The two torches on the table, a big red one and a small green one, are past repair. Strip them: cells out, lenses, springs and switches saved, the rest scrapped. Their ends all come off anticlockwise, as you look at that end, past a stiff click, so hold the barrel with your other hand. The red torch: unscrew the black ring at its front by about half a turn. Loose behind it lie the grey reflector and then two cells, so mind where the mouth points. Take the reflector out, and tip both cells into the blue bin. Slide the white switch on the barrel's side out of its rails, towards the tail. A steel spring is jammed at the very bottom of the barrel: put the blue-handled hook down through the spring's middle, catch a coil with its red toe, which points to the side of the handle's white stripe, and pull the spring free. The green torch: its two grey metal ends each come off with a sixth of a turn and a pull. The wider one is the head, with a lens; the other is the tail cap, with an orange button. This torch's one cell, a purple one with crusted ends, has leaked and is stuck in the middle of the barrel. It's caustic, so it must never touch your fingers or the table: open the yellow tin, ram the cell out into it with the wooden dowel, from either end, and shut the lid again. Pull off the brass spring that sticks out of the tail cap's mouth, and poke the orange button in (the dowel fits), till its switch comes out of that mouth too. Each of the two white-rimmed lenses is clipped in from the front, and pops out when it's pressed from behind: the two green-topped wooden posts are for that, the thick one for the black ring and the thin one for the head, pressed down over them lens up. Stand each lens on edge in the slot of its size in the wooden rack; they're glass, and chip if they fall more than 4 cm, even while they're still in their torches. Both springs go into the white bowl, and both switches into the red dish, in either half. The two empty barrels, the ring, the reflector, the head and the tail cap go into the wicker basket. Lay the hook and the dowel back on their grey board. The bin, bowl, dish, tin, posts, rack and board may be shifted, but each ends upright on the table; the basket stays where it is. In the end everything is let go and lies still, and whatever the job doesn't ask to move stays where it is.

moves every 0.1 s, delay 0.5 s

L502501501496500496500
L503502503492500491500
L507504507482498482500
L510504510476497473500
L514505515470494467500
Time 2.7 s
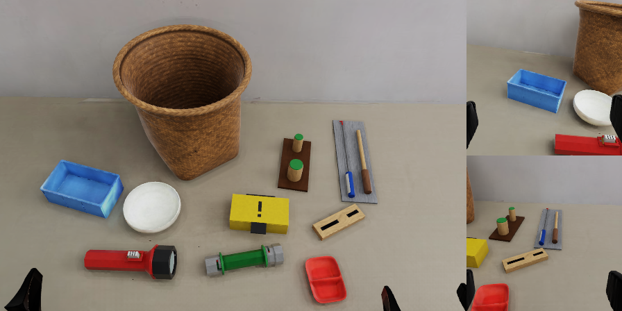C551 R564632302501528596600500499100 L420628310501519598598480502100

L516508518467493465500
L517512521466489465494
L518514522465487466494
L517519524463485469492
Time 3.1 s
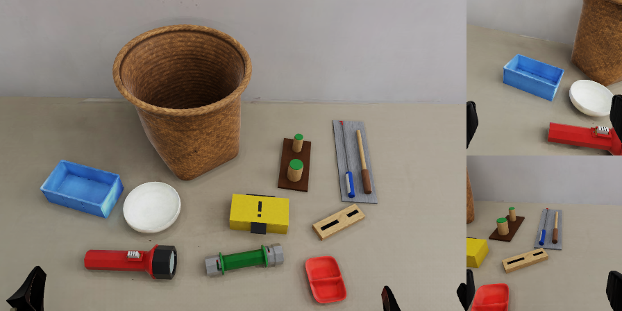C551 R564632302501528596600500499100 L421630311503532595596471507100

L518522525462484471494
L520527526462482471492
L520530526462480473495
L521536525461479475493
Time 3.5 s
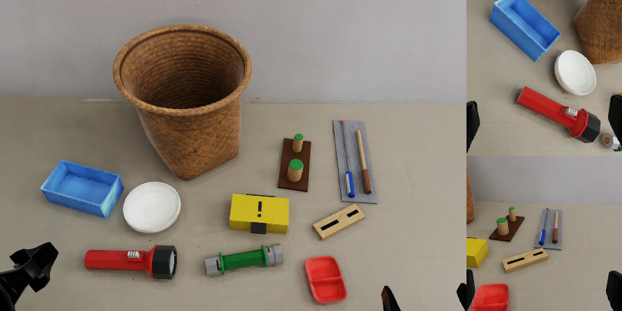C551 R564632302501528596600500499100 L426635316513563577578446531096

L522539524460478477494
L522542520460478479492
L521543518461478481494
L518535512469483486487
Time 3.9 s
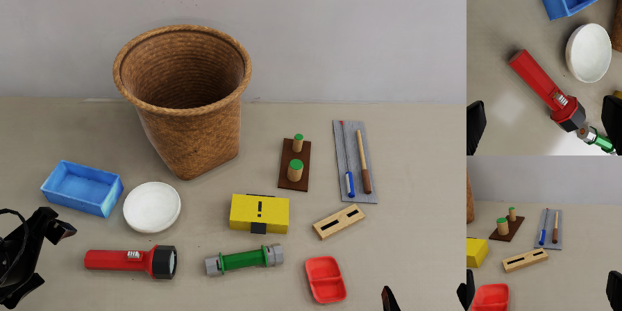C551 R564632302501528596600500499100 L432644323524586546552449568087

L514525507476487490489
L510512503486493494494
L506504501493496496500
L504500500497498497500
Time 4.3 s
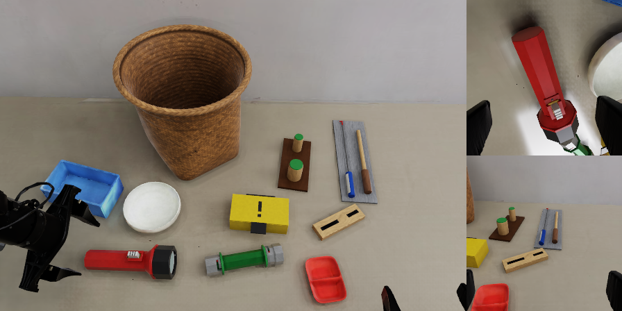C551 R564632302501528596600500499100 L437657329535592516527474593078

L504499500498499497500
L504499500
L504499500
L503498500
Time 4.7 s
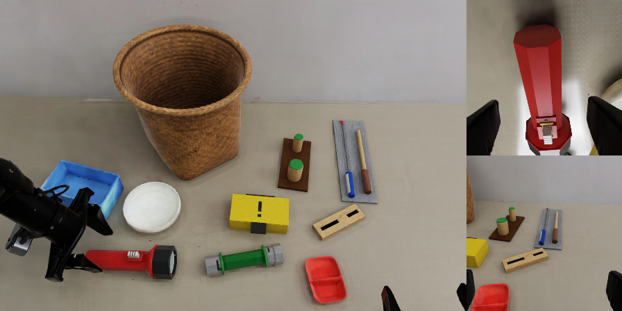C551 R564632302501528596600500499100 L441668332543590495510501599065

hold
hold
hold
hold
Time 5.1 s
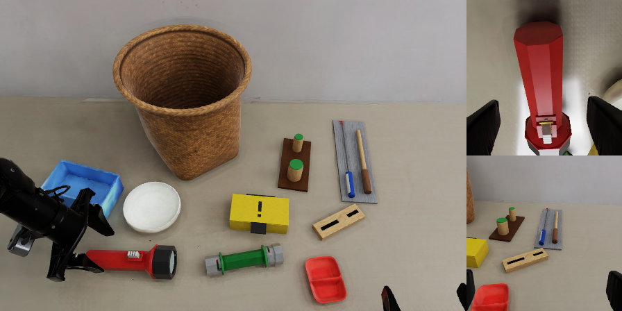C551 R564632302501528596600500499100 L442668331545589494509502600065

hold
L499509500
L499517501
L498526501501499501500
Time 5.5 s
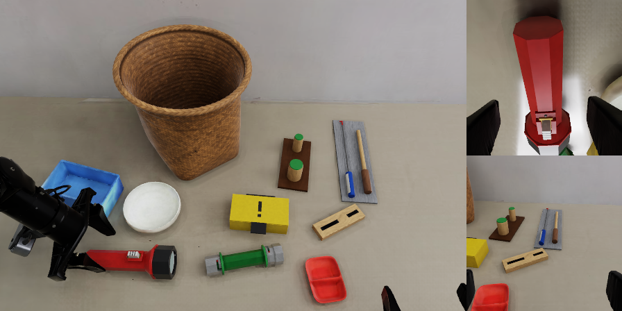C551 R564632302501528596600500499100 L443667331546589493509503600065

L497532500
L497529499
L497523499
L498514499
L498508499
L498504498
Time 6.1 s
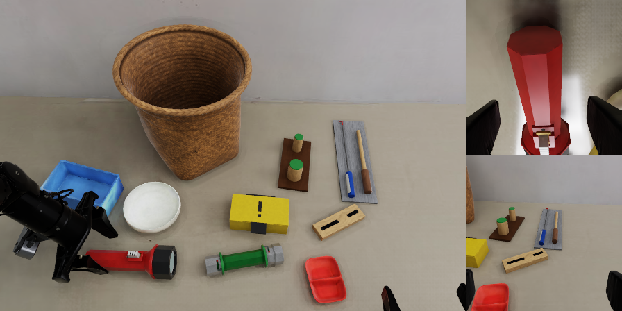C551 R564632302501528596600500499100 L443671332546588493509504600065

L498503497
L498503497500500501475
L499503497500500501475
L499502498500500501460
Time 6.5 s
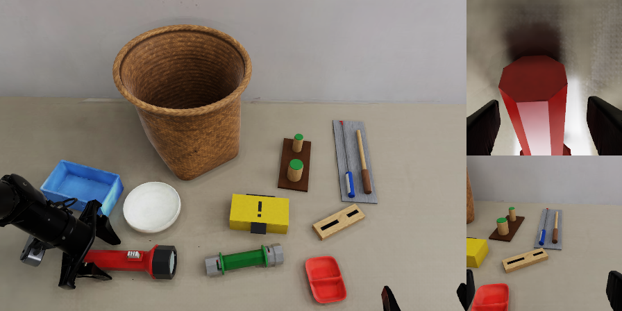C551 R564632302501528596600500499100 L443678332546589494508503600065

L499501499500500501460
L500500500500500500467
L500500500500500500467
L500500500500500500467
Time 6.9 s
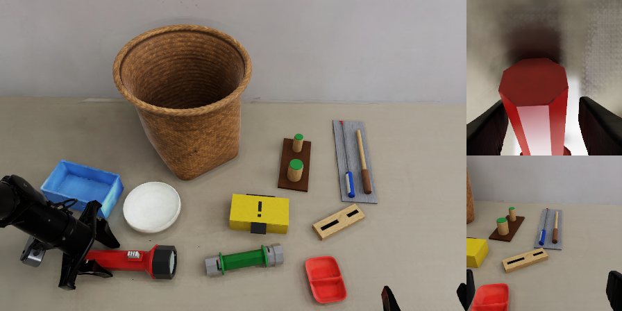C551 R564632302501528596600500499100 L443679332546589494508503600053

hold
hold
hold
R497496503499500505500 L500492500
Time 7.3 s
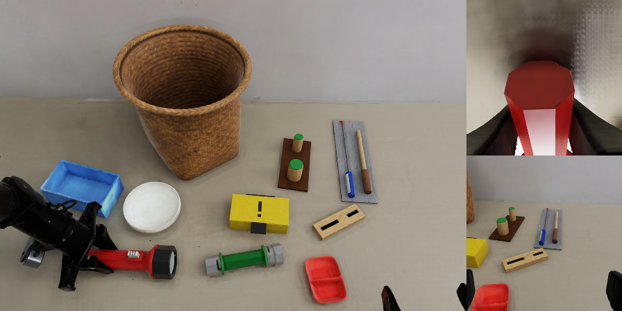C551 R564632302501528596600500499100 L442679332546589494508503600034

R494491505499500511500 L500484500
R482483512496498523500 L503468500501501499490
R471473518495496533500 L508454501502503497490
R459469524491495541500 L525450506506508490490
R453470528488496545500 L540453511510513484490
R445477530484498545495 L557460516516518476490
R440483530482499544495 L570463520522521471490
R434491528479500541489 L572464523525520469490
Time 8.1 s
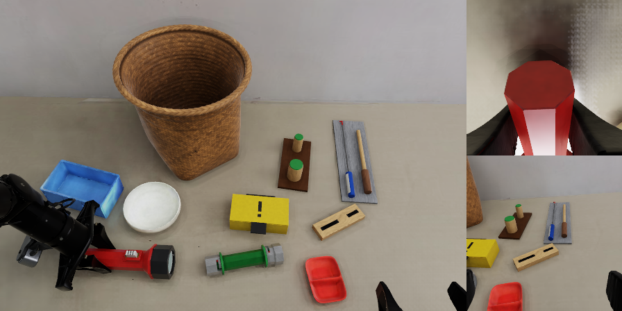C551 R561631303495533594599515500100 L442676331545589494508503600034

R430496526477501539491 L571464524526518470490
R429503521476502536487 L555467520522513475490
R433507517477502532491 L542470516518510480490
R451506511484500523495 L525476509511506487490
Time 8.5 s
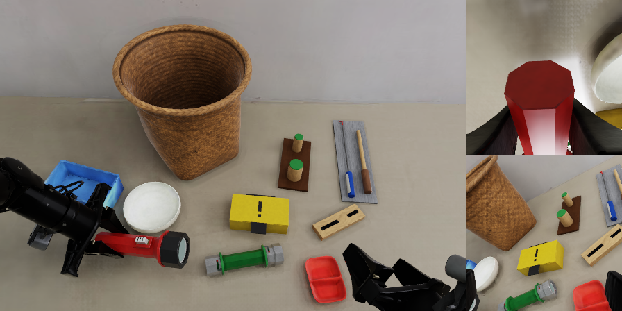C551 R545624312471540587580561499096 L453665334558582496520491598034

R450509509487499518500 L515481505506504492490
R445513508487498517500 L510483502503502494490
R450512509490498513500 L509484501502502495490
R461509510494498509500 L508485501502502495490
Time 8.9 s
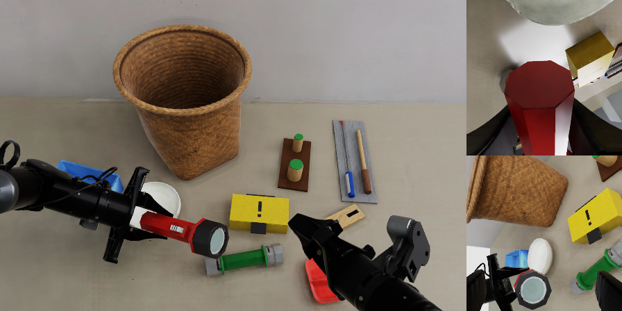C551 R524625320453546576547585478081 L473659341577563501530462588034

R477503507499498503500 L508485501502502495490
R488499505 L507486501502502495490
R494496503 L505490501501501497490
R495496503 L502494500
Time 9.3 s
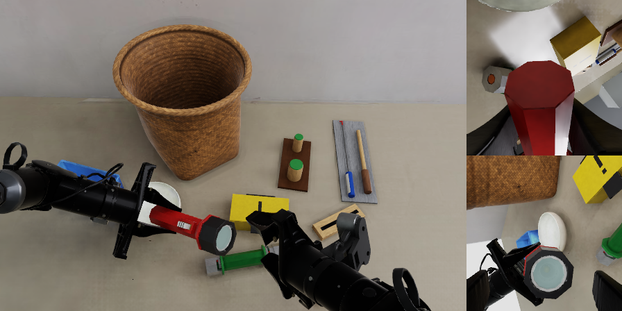C551 R508632323444549567529587460078 L476657342580559503530455584034

R496496503 L500497500
R496496503 L500498500
R497496502
R498498501
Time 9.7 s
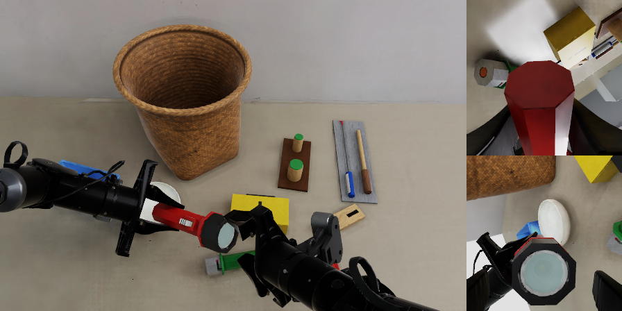C551 R502634325441549564526586457078 L478655343583556502529454584034

hold
hold
hold
hold
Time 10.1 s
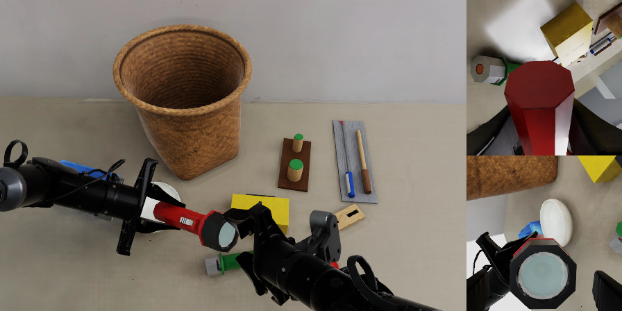C551 R501634326441549564525587457078 L479654343583556502529453583034

R496502501501500501500
R493504501
R489506505
R487508508
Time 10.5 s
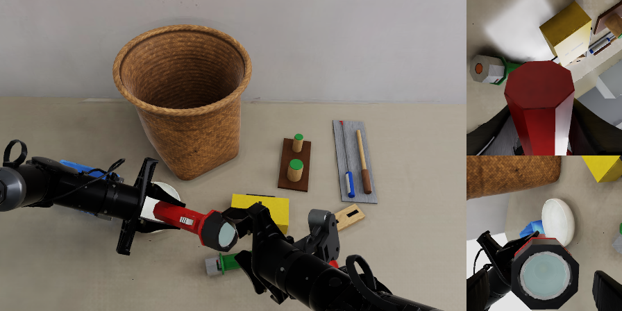C551 R500633326441548565526587458078 L479654343583556503529453583034

R487507510501500501500
R489506510
R494504507
R497501503
hold
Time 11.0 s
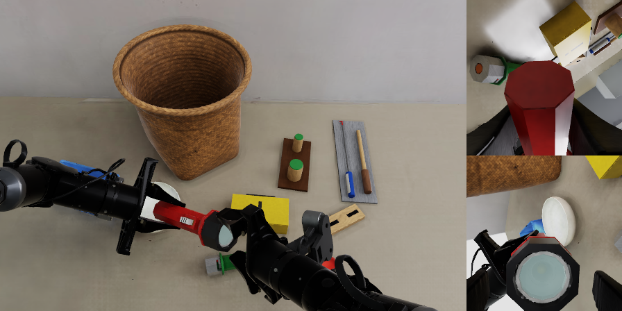C551 R498635327440547565525588459078 L479654343583556503529453583034

hold
R499500499500499500485
R499500499500499500485
R499500499500499500460
